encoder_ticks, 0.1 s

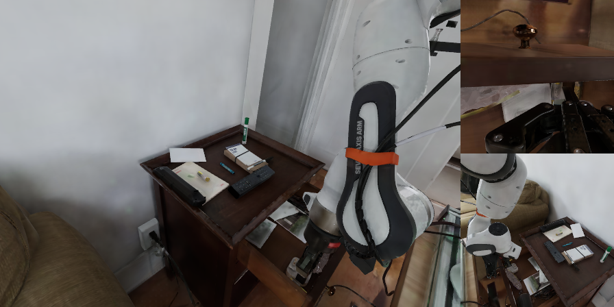R joints -21 53 22 -158 6 207 -14, 272 95 198, -2 25 -97, -2 97 25, 0. Camera 217 459 732, 57 -63 -53, -71 -70 8
1813,2651,2293,254,2116,4401,1891,0

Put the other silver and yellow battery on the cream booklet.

1845,2693,2283,272,2141,4443,1904,0
